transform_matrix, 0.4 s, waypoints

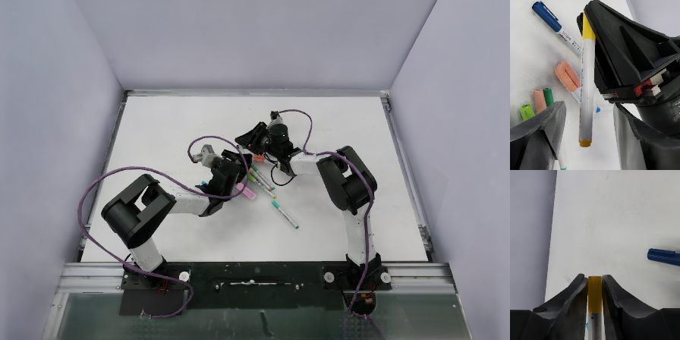R 454 56 92, 67 68 -29, 12 -49 -86, 11. L 365 44 95, 93 -17 -34, 23 -47 85, 48. Camera -164 13 954, 50 -1 -87, 0 -100 1
right matrix: 0.732 0.124 0.670 0.454 -0.541 -0.492 0.682 0.056 0.414 -0.862 -0.293 0.092; gripper: 0.011
left matrix: 0.304 0.227 0.925 0.365 0.868 -0.467 -0.171 0.044 0.393 0.855 -0.339 0.095; gripper: 0.048

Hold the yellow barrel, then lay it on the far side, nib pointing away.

right matrix: 0.733 0.123 0.670 0.454 -0.541 -0.492 0.682 0.056 0.413 -0.862 -0.294 0.092; gripper: 0.000
left matrix: 0.306 0.229 0.924 0.365 0.867 -0.469 -0.170 0.045 0.395 0.853 -0.342 0.094; gripper: 0.005
